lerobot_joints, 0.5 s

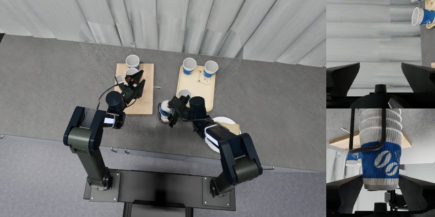R joints 21 104 42 25 -35 -24, 358 -8 166, 42 76 -50, -88 48 -1, 60. L joints -8 112 39 76 24 -90, 463 116 255, 86 -51 0, -1 -1 -100, 82. Camera 56 6 1002, 33 1 -94, 6 -100 1
{"right_j1.pos": 21.2, "right_j2.pos": 103.7, "right_j3.pos": 41.7, "right_j4.pos": 24.5, "right_j5.pos": -35.3, "right_j6.pos": -23.6, "right_grip.pos": 71, "left_j1.pos": -8.3, "left_j2.pos": 112.2, "left_j3.pos": 38.7, "left_j4.pos": 75.8, "left_j5.pos": 24.0, "left_j6.pos": -90.0, "left_grip.pos": 98}

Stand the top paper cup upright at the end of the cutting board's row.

{"right_j1.pos": 21.1, "right_j2.pos": 97.0, "right_j3.pos": 44.6, "right_j4.pos": 14.5, "right_j5.pos": -35.3, "right_j6.pos": -23.6, "right_grip.pos": 69, "left_j1.pos": -8.3, "left_j2.pos": 112.2, "left_j3.pos": 38.7, "left_j4.pos": 75.8, "left_j5.pos": 24.0, "left_j6.pos": -90.0, "left_grip.pos": 100}
